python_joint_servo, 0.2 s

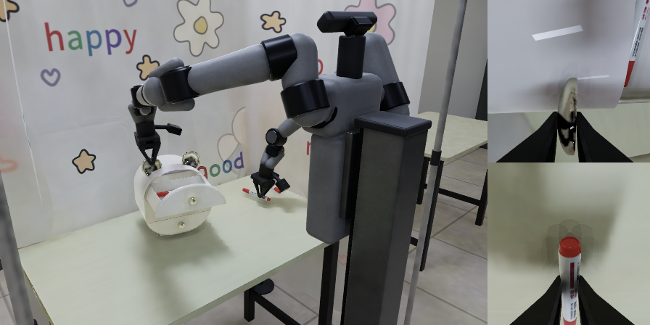R joints -58 21 -91 -50 -73 -32 -15, 476 -178 31, 20 3 -98, -11 99 1, 14. L joints -66 45 -62 -71 -6 -3 -76, 531 253 257, -1 -8 -100, -95 30 -1, 16. Camera -587 808 694, 72 -61 -34, -64 -76 0
right.servo_j([-1.016, 0.363, -1.592, -0.879, -1.272, -0.556, -0.258])
right.gripper.move(0.014)
left.servo_j([-1.159, 0.777, -1.074, -1.236, -0.105, -0.055, -1.329])
left.gripper.move(0.016)

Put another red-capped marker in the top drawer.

right.servo_j([-1.104, 0.424, -1.636, -1.010, -1.228, -0.570, -0.290])
right.gripper.move(0.000)
left.servo_j([-1.158, 0.773, -1.074, -1.232, -0.101, -0.057, -1.341])
left.gripper.move(0.004)
